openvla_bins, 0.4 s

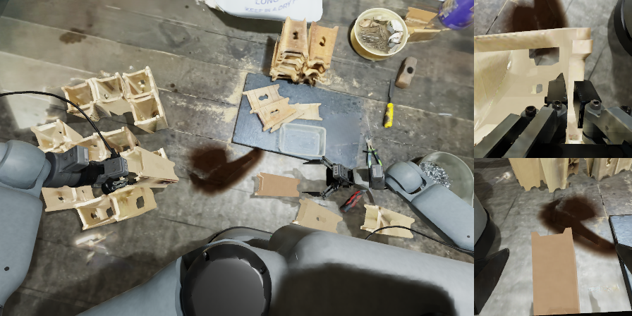R 227 68 878, -91 3 42, 10 -95 29, 101. L -282 63 737, 47 16 87, 26 91 -31, 7. Camera 1069, 3 -21 -98

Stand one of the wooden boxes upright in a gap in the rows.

129 134 144 131 154 122 255 82 132 128 127 98 132 0
